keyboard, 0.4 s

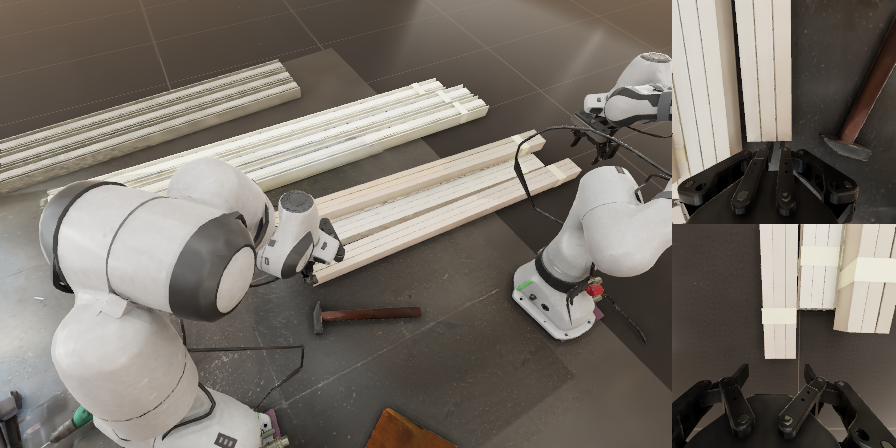R 831 890 884, 1 100 0, -40 1 92, 88. L -85 945 461, -1 100 0, 40 0 -92, 15. Camera 979, 0 83 56, 100 0 0

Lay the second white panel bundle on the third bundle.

R> a28 f19 s11 q1 L> a20 f4 s2 q1 z51
